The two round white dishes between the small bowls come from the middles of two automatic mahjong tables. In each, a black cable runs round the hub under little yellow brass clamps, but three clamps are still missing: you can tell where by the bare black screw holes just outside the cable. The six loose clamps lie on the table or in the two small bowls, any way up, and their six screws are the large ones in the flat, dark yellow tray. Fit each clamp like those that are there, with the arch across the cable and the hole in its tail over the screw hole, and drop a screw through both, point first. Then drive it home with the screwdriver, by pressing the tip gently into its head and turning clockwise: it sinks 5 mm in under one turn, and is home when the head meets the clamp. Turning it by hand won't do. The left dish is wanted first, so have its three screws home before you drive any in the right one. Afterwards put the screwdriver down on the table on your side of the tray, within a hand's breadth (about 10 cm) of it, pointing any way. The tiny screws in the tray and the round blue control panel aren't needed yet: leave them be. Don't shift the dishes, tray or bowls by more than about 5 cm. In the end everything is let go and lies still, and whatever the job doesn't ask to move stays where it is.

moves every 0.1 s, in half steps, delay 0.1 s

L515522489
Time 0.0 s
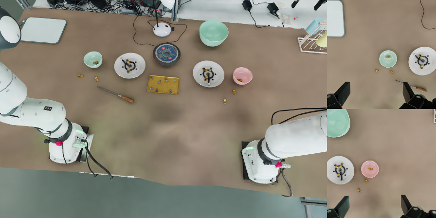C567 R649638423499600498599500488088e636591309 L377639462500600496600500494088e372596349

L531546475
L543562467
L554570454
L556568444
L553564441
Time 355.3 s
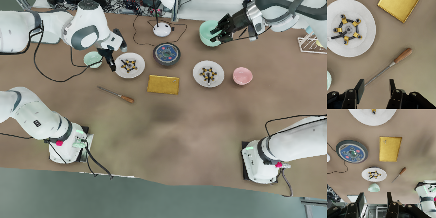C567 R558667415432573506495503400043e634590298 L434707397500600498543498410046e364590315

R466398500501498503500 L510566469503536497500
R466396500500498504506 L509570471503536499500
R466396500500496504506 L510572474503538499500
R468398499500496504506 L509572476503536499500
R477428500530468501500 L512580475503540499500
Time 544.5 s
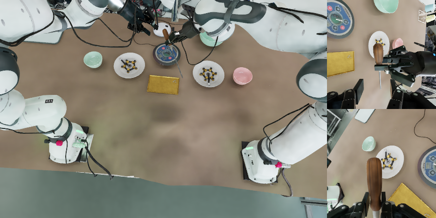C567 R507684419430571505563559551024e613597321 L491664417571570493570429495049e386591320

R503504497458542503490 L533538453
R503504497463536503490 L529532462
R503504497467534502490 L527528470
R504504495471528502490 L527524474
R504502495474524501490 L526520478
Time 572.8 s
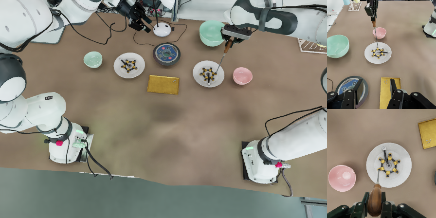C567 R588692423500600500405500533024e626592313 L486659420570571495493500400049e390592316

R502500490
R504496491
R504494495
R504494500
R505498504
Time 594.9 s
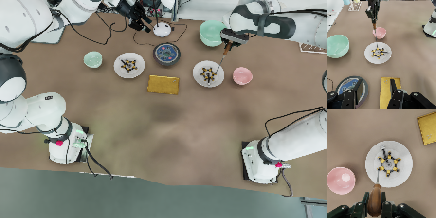C567 R589695423501600502410500544024e626592312 L486659420570571495493500400049e390592316

R497508497500634500490
R496508499498638499490
R496508499497642501490
R498508499497642501490
R500508500497642501490
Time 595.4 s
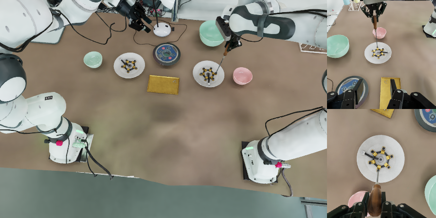C567 R589696422501600502477498597025e626592312 L486659420570571495493500400049e390592316

R499508502496642500490
R499508502495644502490
R499508502495644502490
R499508502495644502490
R499510504495644502490
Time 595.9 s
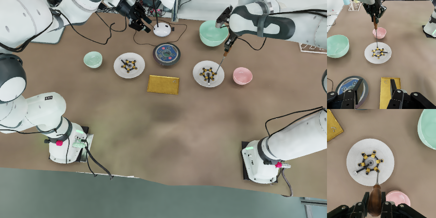C567 R589696422501600502566498575025e626592313 L486659420570571495493500400049e390592316

R499510504494644504490
R499510504496644505490
R497510503496644505490
R497510503496644505490
R497510503496644505490
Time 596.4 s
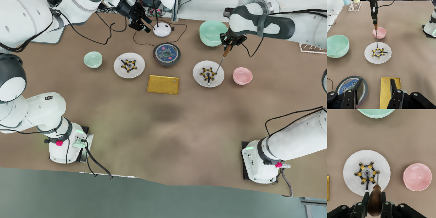C567 R589696422502600502599499490025e626592313 L486659420570571495493500400049e390592316

R495510502496644505490
R496510500496644505490
R494510500496644505490
R494510500498644506490
R494510500498644506490
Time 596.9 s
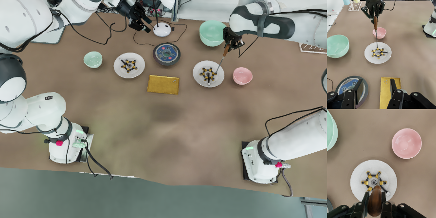C567 R589696422502600502549500413024e626592313 L486659420570571495493500400049e390592316

R494510500498644506490
R493510502498644506490
R493510502498644506490
R495510502498644506490
R497510503498644506490
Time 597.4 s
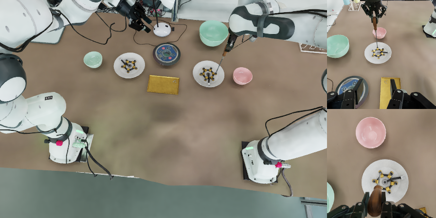C567 R589697422502600501458502409025e626592313 L486659420570571495493500400049e390592316

R497510503498600506490
R497510503498558506490
R497510503498526506490
R499510502497514503490
R499510502497508503490
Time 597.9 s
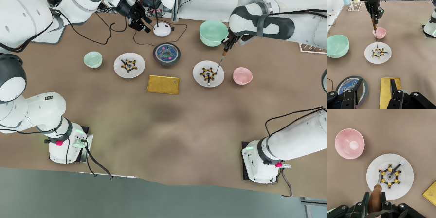C567 R589697422501600501419502441025e626592313 L486659420570571495493500400049e390592316

R497510501497506503490
R497510501497506503490
R497510501497504503490
R498510499
R498510499
R498510499
R498510499
R498510499
R498498499
R498486499
R498462499
R498438499
R498434478
R497432458497504501490
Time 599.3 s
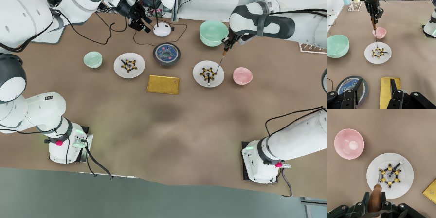C567 R589696423501600501418501443025e626592312 L486659420570571495493500400049e390592316

R496440443
R497448445
R502456443500504500490
R506460445
R504462446
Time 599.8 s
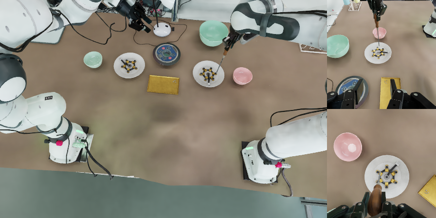C567 R588691418501600501418501443025e626591308 L486659420570571495493500400049e390592316

R502462449
R501462453
R500464455500502500490
R500464455
R499464457
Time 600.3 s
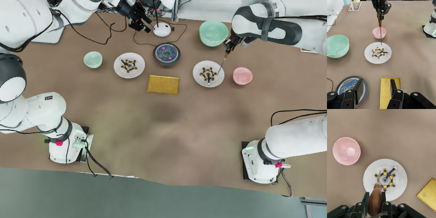C567 R588690414501600502418502443025e626591303 L486659420570571495493500400049e390592316

R501464464500458500490
R503464469500414500490e494498453
R501466475499376502490e498498461
R502468477499358502490
R503468480499350502490
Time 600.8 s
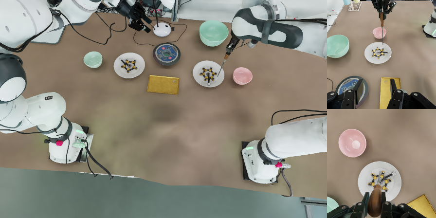C567 R588690411501600502447502415025e626590300 L486659420570571495493500400049e390592316

R501468481499346502490
R501468481499344504490
R497468480499344504490
R495468479499344504490
R493468478499342504490
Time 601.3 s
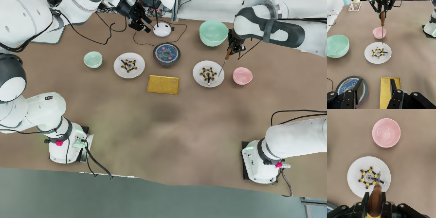C567 R589690411500600502539502408025e627590300 L486659420570571495493500400049e390592316

R493470478497342503490
R493470480497342503490
R495470481495342502490
R494470483496342500490
R494470487496342500490
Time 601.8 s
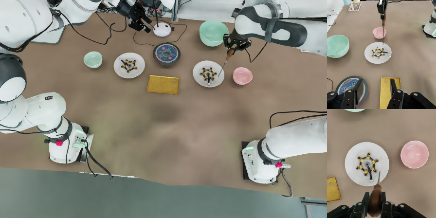C567 R589690410499600500598501482025e628590300 L486659420570571495493500400049e390592316

R494470489497344501490
R497470492498344499490
R498470495496346499490
R500470496497346497490
R501470498497346497490
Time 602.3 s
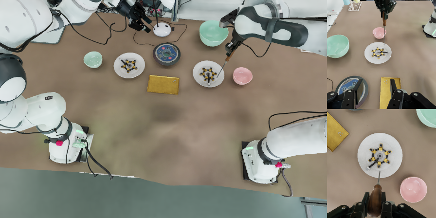C567 R588690408498600499569502572025e628590300 L486659420570571495493500400049e390592316

R502470501500346496490
R504470501500346496490
R503470503500348496490
R503470503500348496490
R503470503500348496490
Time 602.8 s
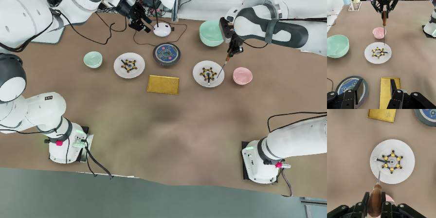C567 R588690408500600499478501598024e629590300 L486659420570571495493500400049e390592316

R503470503500346496490
R503470503500346496490
R503470503501346496490
R501470503501392496490
R503470503501438498490
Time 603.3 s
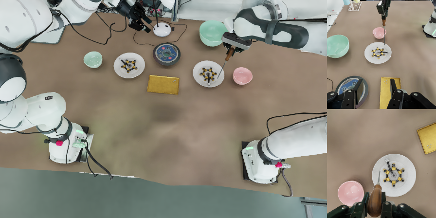C567 R588690408501600499408501538024e630590300 L486659420570571495493500400049e390592316

R504470501501470498490
R504470501503482499490
R504470501503488499490
R504470501503490499490
R504472501503494499490
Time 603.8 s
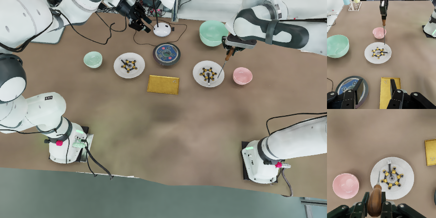C567 R588689408501600500402501521024e630590300 L486659420570571495493500400049e390592316

R503476497
R505484493
R503492493
R502498494
hold
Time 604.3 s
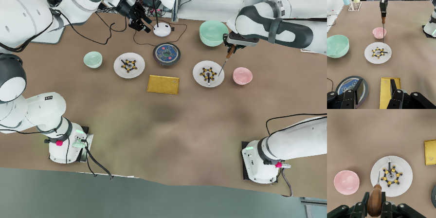C567 R588686409501600501402501519024e631590299 L486659420570571495493500400049e390592316

R500504500
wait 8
R491508507
R480514514
R471518521
R465520525499500502490
